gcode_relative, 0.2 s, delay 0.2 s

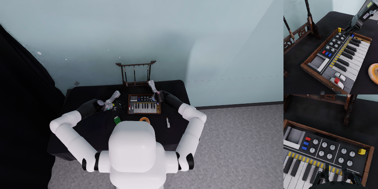R 597 -105 108, 50 21 -84, 30 -95 -6, 29. L 526 146 113, 43 -63 -65, -84 -54 -2, 30. Camera -148 -30 1257, 57 1 -82, -1 -100 -1

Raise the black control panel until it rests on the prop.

T1 G91 G1 X14.5 Y-19.0 Z-4.5 A-1.4 B1.3 C-5.5 S29.9
T2 G91 G1 X-0.2 Y5.6 Z3.4 A0.2 B-0.1 C6.4 S30.7
